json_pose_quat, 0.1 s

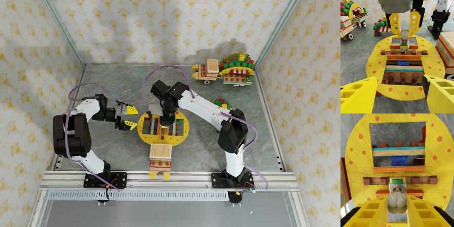R 245 23 157, -1 23 -97, 100 -7 -3, 22. L 259 166 156, 2 -96 -27, -100 -2 1, 60. Camera -165 3 954, 49 -1 -87, 0 -100 1
{"right": {"position": [0.245, 0.023, 0.157], "rotation": [0.088, -0.729, -0.675, -0.072], "gripper": 0.022}, "left": {"position": [0.259, 0.166, 0.156], "rotation": [0.425, 0.571, -0.554, 0.431], "gripper": 0.060}}

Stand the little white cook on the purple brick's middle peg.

{"right": {"position": [0.247, 0.025, 0.157], "rotation": [0.089, -0.729, -0.674, -0.077], "gripper": 0.000}, "left": {"rotation": [0.426, 0.572, -0.554, 0.431]}}
